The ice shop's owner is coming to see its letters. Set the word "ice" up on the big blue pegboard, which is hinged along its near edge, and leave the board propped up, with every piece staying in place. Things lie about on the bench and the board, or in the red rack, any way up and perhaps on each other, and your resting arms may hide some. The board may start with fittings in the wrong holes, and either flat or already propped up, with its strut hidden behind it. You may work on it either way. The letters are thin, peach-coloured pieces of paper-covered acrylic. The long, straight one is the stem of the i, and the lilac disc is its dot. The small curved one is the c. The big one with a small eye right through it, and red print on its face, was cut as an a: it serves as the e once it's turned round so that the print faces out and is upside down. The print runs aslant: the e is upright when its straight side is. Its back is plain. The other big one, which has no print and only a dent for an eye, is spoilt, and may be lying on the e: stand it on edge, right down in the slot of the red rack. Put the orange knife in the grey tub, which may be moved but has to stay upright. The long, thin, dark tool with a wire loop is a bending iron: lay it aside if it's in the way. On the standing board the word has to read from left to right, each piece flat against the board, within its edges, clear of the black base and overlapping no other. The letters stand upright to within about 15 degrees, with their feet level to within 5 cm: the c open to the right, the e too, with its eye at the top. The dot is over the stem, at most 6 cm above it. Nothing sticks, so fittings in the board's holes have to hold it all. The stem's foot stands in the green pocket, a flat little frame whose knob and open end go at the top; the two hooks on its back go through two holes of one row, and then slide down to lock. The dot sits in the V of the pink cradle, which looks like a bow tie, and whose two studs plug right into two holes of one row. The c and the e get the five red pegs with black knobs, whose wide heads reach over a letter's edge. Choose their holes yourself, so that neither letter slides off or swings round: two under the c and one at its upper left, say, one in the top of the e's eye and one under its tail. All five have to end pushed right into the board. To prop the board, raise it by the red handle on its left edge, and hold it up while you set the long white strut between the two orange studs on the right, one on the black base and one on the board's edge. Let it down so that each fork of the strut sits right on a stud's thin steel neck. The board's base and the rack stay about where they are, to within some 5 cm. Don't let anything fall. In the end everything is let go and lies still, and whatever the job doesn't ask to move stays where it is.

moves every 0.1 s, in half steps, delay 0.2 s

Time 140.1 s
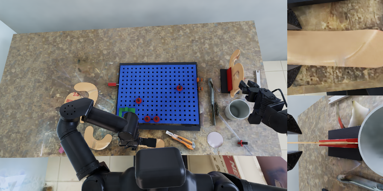C572 R614727339504570571400500506030e629671217 L463780261500600500489500401064e403674282

hold
L500500500500500500484
L500500500500500500484
L500500500500500500486
L500502500500500500487
L500502500500500500487
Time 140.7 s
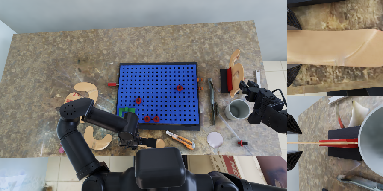C572 R614727339504570571400500506030e629671217 L463780261500600500488500401061e403672282

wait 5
L500478500
L500454500
L501436516504496500490
L500434532504488500490
L499436566506472498490
L496438592506456498490
L495452600506450498490e473448471
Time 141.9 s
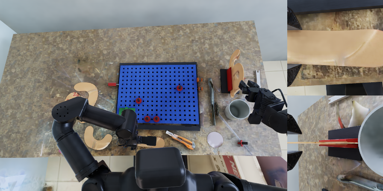C572 R614727339504570571400500506030e629671217 L463767264500600499498499400061e401664280

L493464596506452498490e481458477
L486476589504454500490
L486484585502456500490
L482490585500454500490
L480492587500452500490
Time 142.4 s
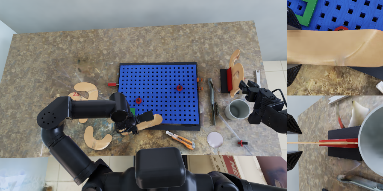C572 R614727339504570571400500506030e629671217 L460758288500600501542501409061e397655276

L478494589500452500490
L478496589500452500490
L478498589500452500490
L476500587500452502490
L474500587498452502490
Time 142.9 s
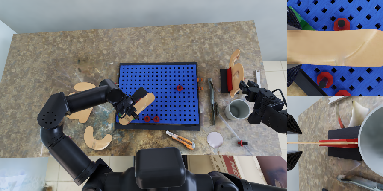C572 R614727339504570571400500506030e629671217 L456757307501600500573499432061e398654276

L474502587498452500490
L474504587500454500490
L472508581500454502490e535500520
L474514575500456502490e537504522
L473516573500460504490
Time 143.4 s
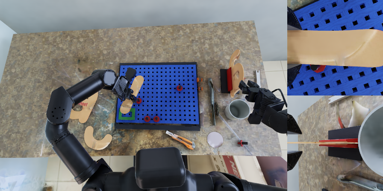C572 R614727339504570571400500506030e629671217 L451758328502600498595498468061e404654280

L477524565502464504490
L479532559502466504490
L485542527500480502490
L492550502500492502490
L497552484
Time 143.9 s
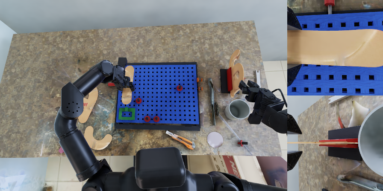C572 R614727339504570571400500506030e629671217 L446763343500600501600500498061e410658284

L499550480e482536497
L497532486e484528497
L502514492
hold
hold
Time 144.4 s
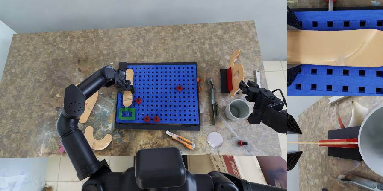C572 R614727339504570571400500506030e629671217 L445772340499600500600501498061e409664285

hold
L500502500
L500504500502500498490
L502506500
L500506498502500500490
L502504498
L502502498502500500490
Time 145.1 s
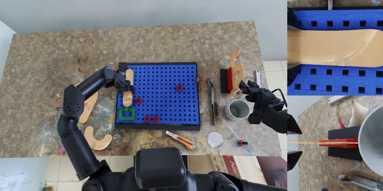C572 R614727339504570571400500506030e629671217 L446773340500600501600500498060e408664284

L500504500e488512495
L498504500e490514496
L500506498
L498506498
L498506498
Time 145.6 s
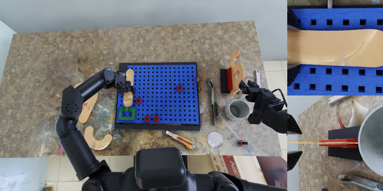C572 R614727339504570571400500506030e629671217 L446774340500600503600500498060e406666284

L500500500
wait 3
L500502492
L499502484
L499500482
L497500482
L497500482
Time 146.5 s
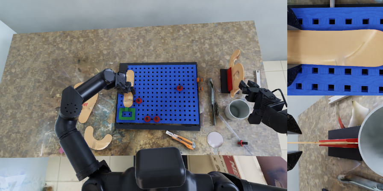C572 R614727339504570571400500506030e629671217 L446774338500600502600500498061e405666283

L495500482
L495498488
L496498496
hold
hold
